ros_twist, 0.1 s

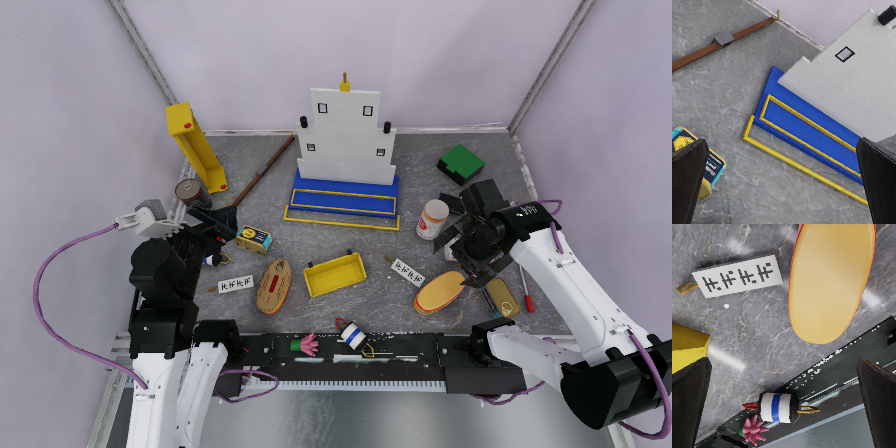R 170 -228 154, 19 0 -98, -78 -61 -15, 84. L 231 293 282, 99 4 -14, 12 -82 56, 84. Camera -108 16 857, 49 3 -87, 1 -100 -3

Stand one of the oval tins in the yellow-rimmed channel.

right_twist: {linear: {x: 0.005, y: -0.003, z: -0.141}, angular: {x: 0.02, y: 0.31, z: -0.16}}
right_gripper: {position: 0.084}
left_twist: {linear: {x: 0.000, y: 0.000, z: 0.000}, angular: {x: 0.00, y: 0.00, z: 0.00}}
left_gripper: {position: 0.084}
